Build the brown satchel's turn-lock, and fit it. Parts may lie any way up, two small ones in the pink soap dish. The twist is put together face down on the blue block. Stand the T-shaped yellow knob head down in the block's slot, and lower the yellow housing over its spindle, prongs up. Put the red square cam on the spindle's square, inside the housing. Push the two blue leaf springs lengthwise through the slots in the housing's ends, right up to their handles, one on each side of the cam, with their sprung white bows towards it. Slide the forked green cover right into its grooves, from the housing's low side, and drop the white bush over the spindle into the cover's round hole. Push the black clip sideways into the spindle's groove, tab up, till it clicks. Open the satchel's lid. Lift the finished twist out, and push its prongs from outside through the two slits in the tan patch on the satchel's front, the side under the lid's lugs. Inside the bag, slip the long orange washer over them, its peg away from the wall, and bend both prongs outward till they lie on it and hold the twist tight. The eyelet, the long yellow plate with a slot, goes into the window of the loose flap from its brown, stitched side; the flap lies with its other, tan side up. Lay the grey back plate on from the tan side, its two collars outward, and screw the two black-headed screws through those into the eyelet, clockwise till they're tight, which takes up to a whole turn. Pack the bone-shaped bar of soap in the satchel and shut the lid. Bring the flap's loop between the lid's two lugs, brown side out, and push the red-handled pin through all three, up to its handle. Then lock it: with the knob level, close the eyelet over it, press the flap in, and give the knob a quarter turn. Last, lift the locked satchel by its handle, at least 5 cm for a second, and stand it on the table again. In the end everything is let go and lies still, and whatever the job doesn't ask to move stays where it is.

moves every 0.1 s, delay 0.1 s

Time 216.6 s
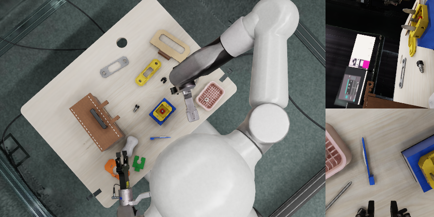C586 R524835292501600493405499469023e577718327 L463828229488499599523597503060e486762125

R506511504500495500500
R507511503500495499500
R505509505501496499500
R504508504501496500500e506508499
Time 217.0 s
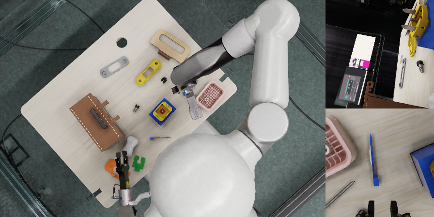C586 R526839294502600494407500462023e579722326 L463828229488499599523597503060e486762125

R504507503500497500500e508510498
R506507503500498499500
R505507504501497499500
R503505503
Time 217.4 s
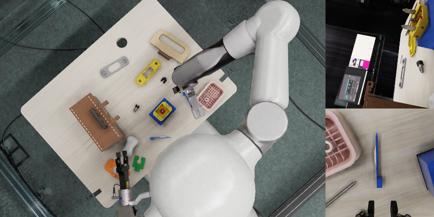C586 R527841295502600494409500458023e580724326 L463828229488499599523597503060e486762125

R502502501
Re505503499
Re505503499
R502501500
